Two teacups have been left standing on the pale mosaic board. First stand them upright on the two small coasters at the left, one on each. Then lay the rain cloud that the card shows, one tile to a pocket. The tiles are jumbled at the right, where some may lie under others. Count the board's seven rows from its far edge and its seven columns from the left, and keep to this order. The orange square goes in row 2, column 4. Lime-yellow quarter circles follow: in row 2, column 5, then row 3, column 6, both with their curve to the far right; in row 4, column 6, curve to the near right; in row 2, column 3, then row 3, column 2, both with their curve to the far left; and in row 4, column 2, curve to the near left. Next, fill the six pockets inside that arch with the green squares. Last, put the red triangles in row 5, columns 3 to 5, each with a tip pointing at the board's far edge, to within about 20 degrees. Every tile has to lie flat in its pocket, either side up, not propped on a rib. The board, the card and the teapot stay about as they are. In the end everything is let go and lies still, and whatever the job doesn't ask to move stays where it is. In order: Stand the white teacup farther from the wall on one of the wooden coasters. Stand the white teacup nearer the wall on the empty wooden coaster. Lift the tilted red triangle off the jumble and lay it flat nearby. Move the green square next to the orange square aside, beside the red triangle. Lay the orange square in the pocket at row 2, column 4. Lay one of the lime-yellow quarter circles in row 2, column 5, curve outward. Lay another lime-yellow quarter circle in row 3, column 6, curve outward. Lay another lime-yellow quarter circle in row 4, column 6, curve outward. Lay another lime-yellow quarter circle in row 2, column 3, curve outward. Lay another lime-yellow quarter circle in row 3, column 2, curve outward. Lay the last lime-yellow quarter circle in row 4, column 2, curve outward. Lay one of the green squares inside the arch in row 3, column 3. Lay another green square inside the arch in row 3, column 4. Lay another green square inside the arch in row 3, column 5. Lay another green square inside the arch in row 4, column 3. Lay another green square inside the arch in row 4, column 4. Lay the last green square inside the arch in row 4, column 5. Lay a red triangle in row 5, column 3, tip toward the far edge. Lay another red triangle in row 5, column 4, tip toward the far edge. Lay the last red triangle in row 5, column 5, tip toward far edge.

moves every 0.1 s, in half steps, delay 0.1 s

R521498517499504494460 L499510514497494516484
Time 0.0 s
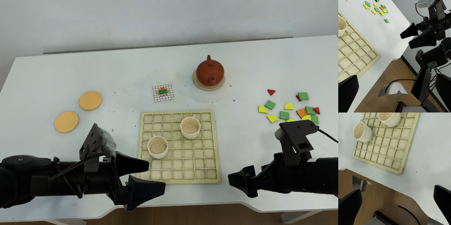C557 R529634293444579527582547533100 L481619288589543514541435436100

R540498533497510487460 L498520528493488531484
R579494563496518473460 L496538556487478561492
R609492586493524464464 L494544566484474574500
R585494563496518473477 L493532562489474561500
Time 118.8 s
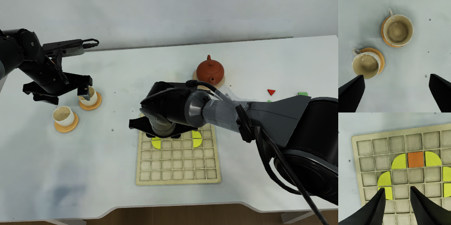C557 R486648328494597523600507494034 L421632347502598517600497508083

R666506547493540496500
R660504548494538499500
R655502549494538501500
R656502547494538501500
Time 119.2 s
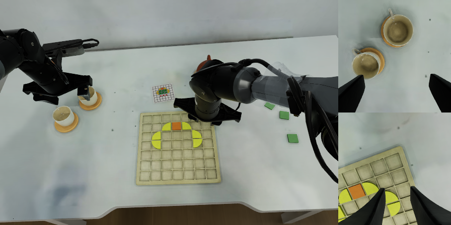C557 R514648337502598519595504469034 L421632347502598517600497508083

R656504545494538501500
R658504545494538501500
R647506541494534501500
R636508535494530501500
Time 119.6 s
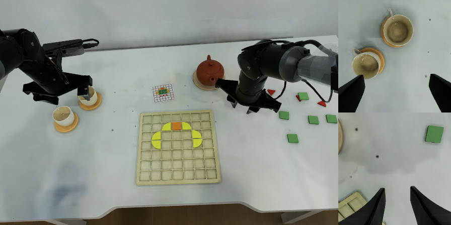C557 R540648346506599515585503447034 L421632347502598517600497508083

R602518530496522501500
R577532524496518501500
R542540513496510499500
R522540505
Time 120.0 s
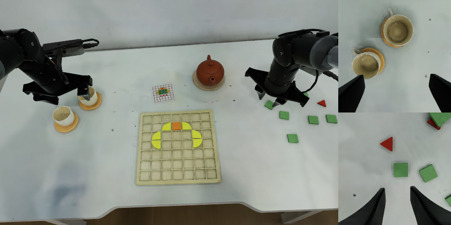C557 R558650351508599513576502435034 L421632347502598517600497508083

R505526503
R502518502
R502514498
R502512498
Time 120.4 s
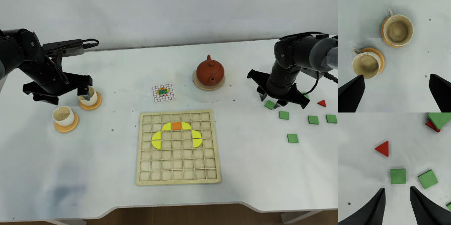C557 R559652351508599512575502434034 L421632347502598517600497508083

R503514496
R503514496
R503512496
R503508496
R502504498
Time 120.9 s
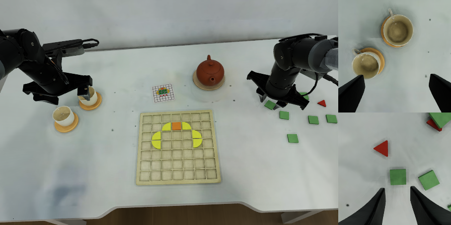C557 R559653351507599512576502434034 L421632347502598517600497508083

hold
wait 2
R502508500498498498500
R502518500
R502524502
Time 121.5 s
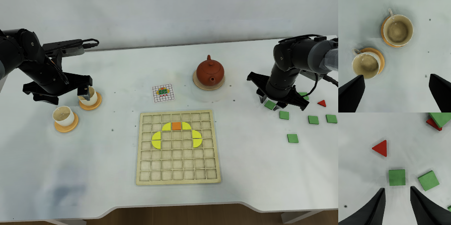C557 R559655351508599511576501435034 L421632347502598517600497508083

R501524504
R501520504
R502514502498502498500
R502508502
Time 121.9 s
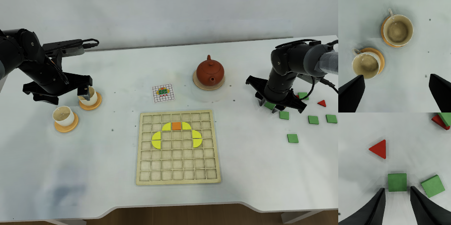C557 R560658351508599511576501435034 L421632347502598517600497508083

hold
hold
hold
hold
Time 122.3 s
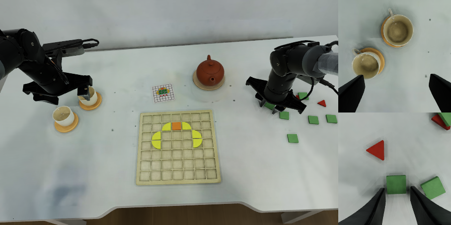C557 R560659351509599511576500435034 L421632347502598517600497508083

hold
hold
hold
hold
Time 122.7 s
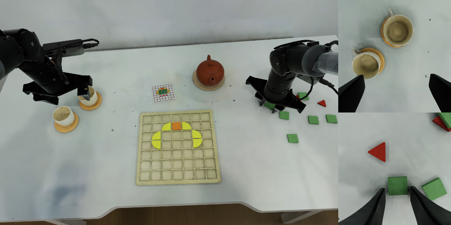C557 R560659352509599511576500435034 L421632347502598517600497508083

hold
R500498498500500500478
R500498498500500500478
R500498498500500500488
R500500498500500500489
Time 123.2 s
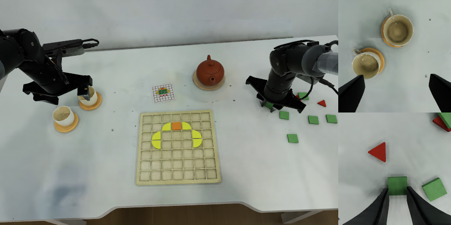C557 R560659352509599511576500435024 L421632347502598517600497508083

R500500498500500500489
R497476495
R491454492498498500490
R451442480497486504490
R408440469498476508490
R365458462497464514490
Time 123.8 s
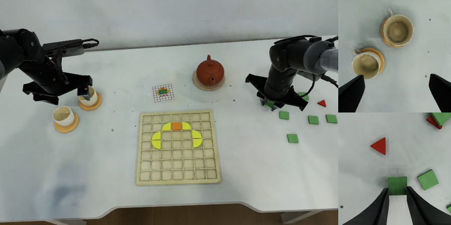C557 R557654350510599510578499437024 L421632347502598517600497508083

R344476453495460515490
R339488450493458515490
R338490452493458513490
R340492452491458512490
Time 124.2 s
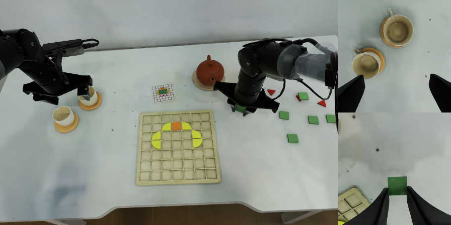C557 R532649342501600508590503456024 L421632347502598517600497508083

R341498450489458512490
R341498448487458512490
R342498446487460512490
R355498449488462510490
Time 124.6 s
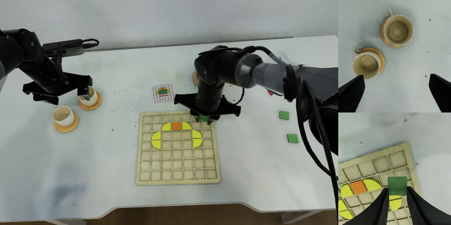C557 R506649335494600503598506479024 L421632347502598517600497508083

R369500452490466508490
R400512463491472506490
R422526471492478507490
R455530482495486505490
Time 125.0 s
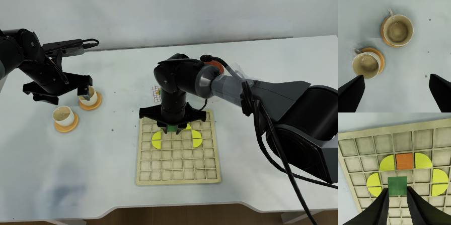C557 R486650328491600497600509497024 L421632347502598517600497508083

R475528491497494504490
R486514499
R485504501
R485498501
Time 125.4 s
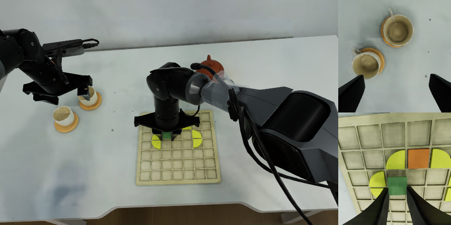C557 R483655326492599494600508500024 L421632347502598517600497508083

R487496501
R487496501
R487496501
R489496502
R492498500
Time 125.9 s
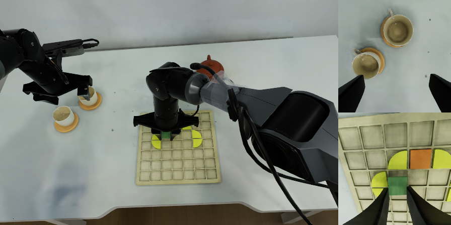C557 R483655327491599494600509500024 L421632347502598517600497508083

R496500501
hold
hold
hold
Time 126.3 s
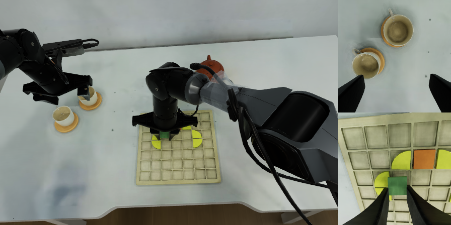C557 R482655327490599494599510501024 L421632347502598517600497508083

hold
R502512500498498498490
R504524499499496496490
R504522499
R506514499
R504508499
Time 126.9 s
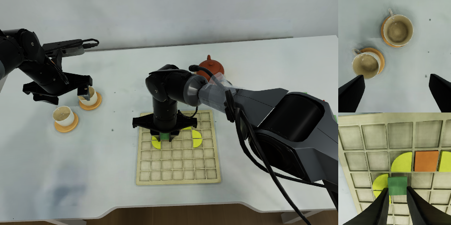C557 R482657327491599494600510502024 L421632347502598517600497508083

R504508499
R504508499
R504508499
R509508506503500496490
R515508515508502493490
R514504513508502493490
R512502511505502495490
R509500506
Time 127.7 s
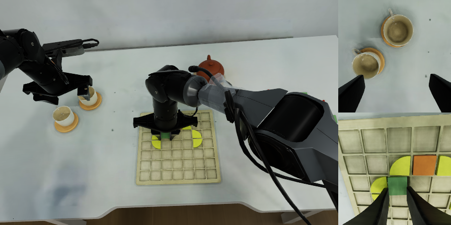C557 R482657328492600496600508503024 L421632347502598517600497508083

R507498506
R507498506
R507498506
R507498506
R507500506
R507498504
R505498503
R504498501
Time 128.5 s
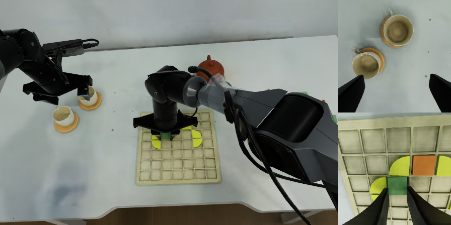C557 R482657328492600497600508503024 L421632347502598517600497508083

hold
hold
hold
hold
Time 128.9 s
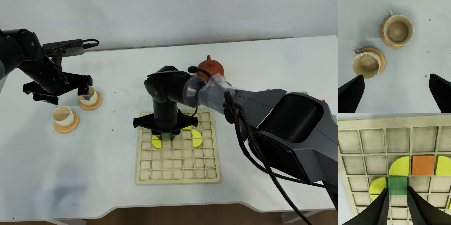C557 R483657328493600497600507503024 L421632347502598517600497508083

R508502500498500498490
R515506499497500495490
R513506499
R513506499
R511504498
R507504497
R507504497
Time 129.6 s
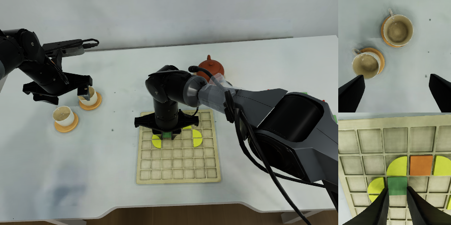C557 R483657328494600497600506502024 L421632347502598517600497508083

R507504497
R507504497
R505504497
R503504496
R502504498
hold
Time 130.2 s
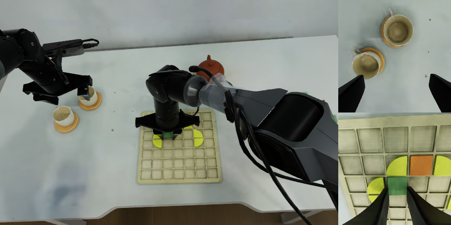C557 R484657328494600496600506502024 L421632347502598517600497508083

hold
R500502498500502500514
R500502498500502500511
R500502498500500500507
hold
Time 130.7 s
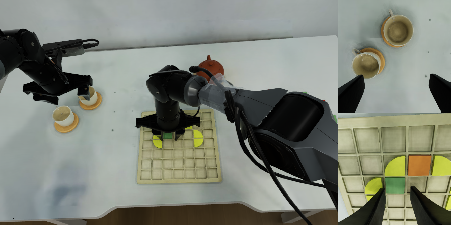C557 R485658328495600496600505502034 L421632347502598517600497508083

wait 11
R502476502
R504454503
R548446506500520502500
R589444513499542504500
R628458523501560504500
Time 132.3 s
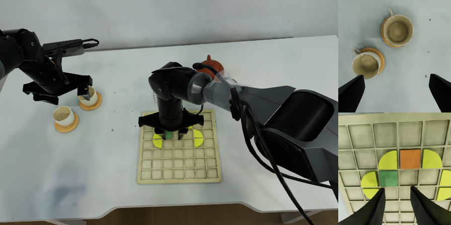C557 R490654327497600494600503498034 L421632347502598517600497508083

R641476528501568506500
R645484528501570506500
R644484526501570506500
R644484526503568507500
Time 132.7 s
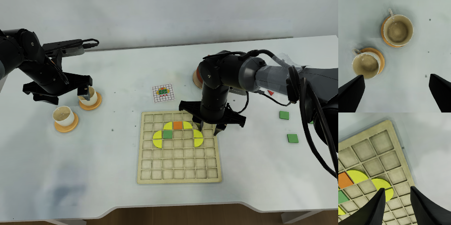C557 R516651329496600494593501462034 L421632347502598517600497508083

R644484526503568507500
R645486528503568507500
R647486529503568507500
R648486525503568507500
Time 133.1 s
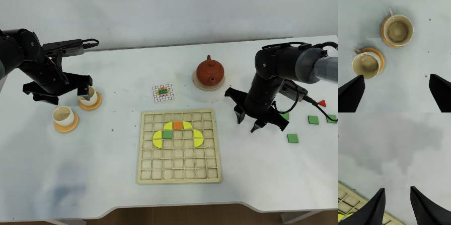C557 R542650332494600494571501430034 L421632347502598517600497508083

R648486523501568506500
R650486525501568506500
R650488525503568507500
R650486525503568505500
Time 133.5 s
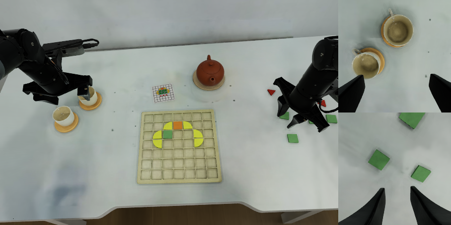C557 R568650334490599497539501408034 L421632347502598517600497508083

R650486527503566505500
R636490524501560506500
R624494522501554506500
R592508519501542504500
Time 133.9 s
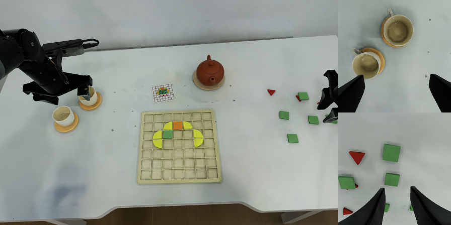C557 R593649337488599501504502400034 L421632347502598517600497508083

R566522518503534505500
R534524515504518503500
R515518517504510503500
R506506520506504499500
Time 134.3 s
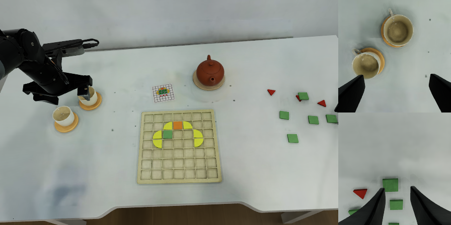C557 R603653337487599501488499401034 L421632347502598517600497508083

R504498519506502499500
R504494519506502499500
R505494517506502499500
R505494517506502499500
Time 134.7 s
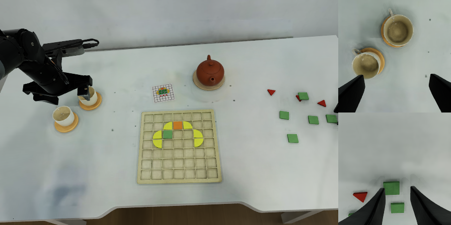C557 R604654337487599501488499401034 L421632347502598517600497508083

R505494517506502499500
R503494515
R502496511
R501498504
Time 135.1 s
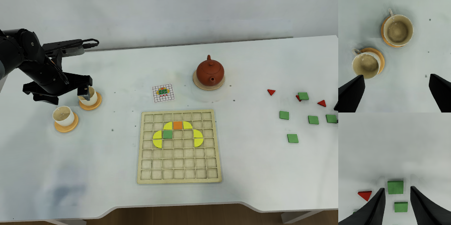C557 R604654339487599503487501401034 L421632347502598517600497508083

hold
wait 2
R496508501499500504500
R491518504
R491524504499500506500
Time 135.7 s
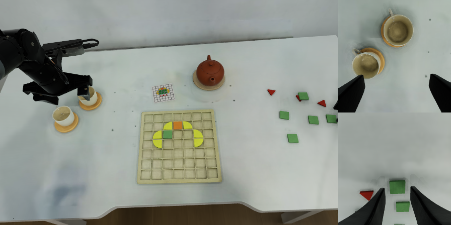C557 R604654340486599503486501401034 L421632347502598517600497508083

R493526503
R494520501
R496516501
R496510499
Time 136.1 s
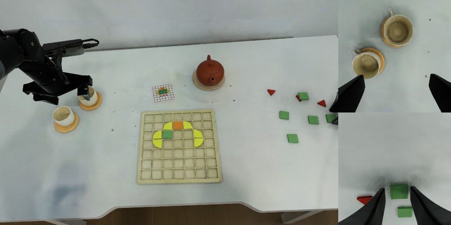C557 R603658340484599504485501401034 L421632347502598517600497508083

R495506497
R495504495
R495504495
R495504495
R495504495
R495504495
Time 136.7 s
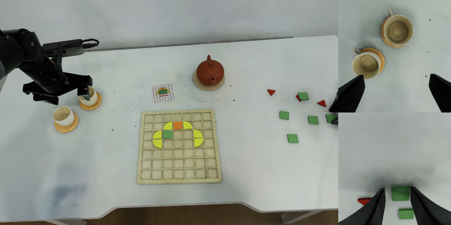C557 R603659341484599504485502401034 L421632347502598517600497508083

R495502497
R496502497
hold
hold
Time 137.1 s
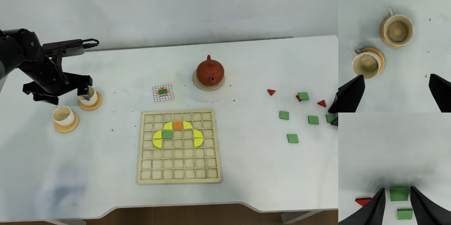C557 R603659340484599503486501401034 L421632347502598517600497508083

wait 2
R500500500500500502478
R500500500500500502478
R500500500500500502488
R502500502500500500489
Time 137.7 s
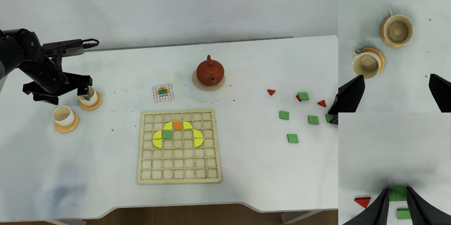C557 R602659340484599503486501401024 L421632347502598517600497508083

R502500502500500500489
R502500502500500500489
R504474501
R505450497500502498490
R455440493497480493490
R406436489496456489490
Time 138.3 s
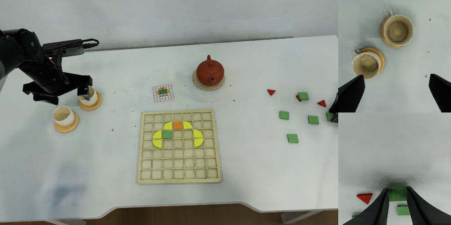C557 R602656340483599503487501401024 L421632347501598517600497508083

R362456485497438485490
R341476481495430483490
R339488479498428481490
R342492483502428480490
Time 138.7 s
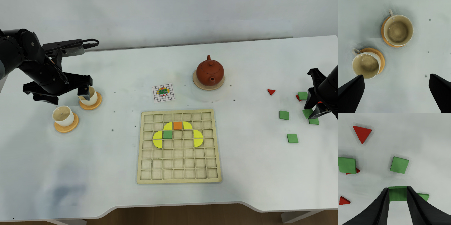C557 R579650339490599498521500402024 L421632347501598517600497508083

R346492486506428481490
R346490486508428481490
R345490488510428482490
R344488492512426482490
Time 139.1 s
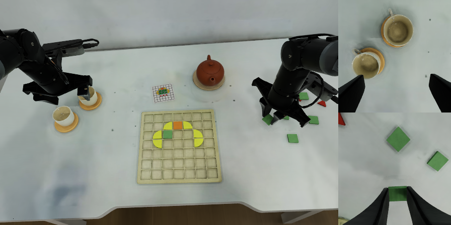C557 R552649336500600496560497420024 L421632347501598517600497508083

R343490498513426484490
R344492494513428484490
R344492492513428484490
R345492490515426485490
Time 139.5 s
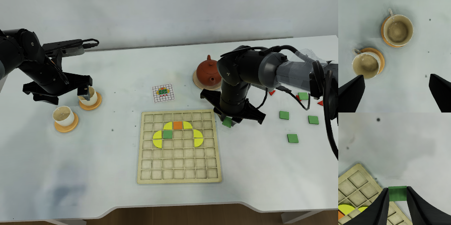C557 R523649335506600505587497451024 L421632347501598517600497508083

R358492493515432487490
R371492493515438489490
R402506498512452492490
R428520501511462494490
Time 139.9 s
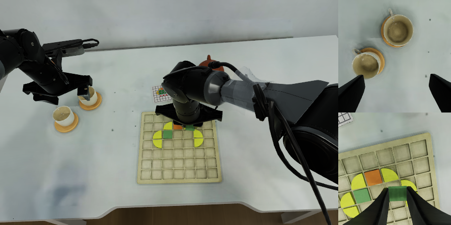C557 R498650333507599515599495486024 L421632347501598517600497508083

R463524502507478495490
R485520505507488497490
R494506509506496499490
R498496512506498501490
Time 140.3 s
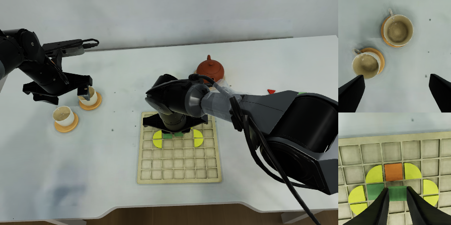C557 R492654332507598517600493498024 L421632347501598517600497508083

R500494508
R500494508
R500494508
R501494506
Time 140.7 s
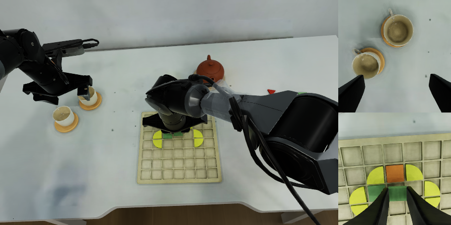C557 R491655332507598518600493498024 L421632347501598517600497508083

R501494506
R501494504
R502494502
R500496500
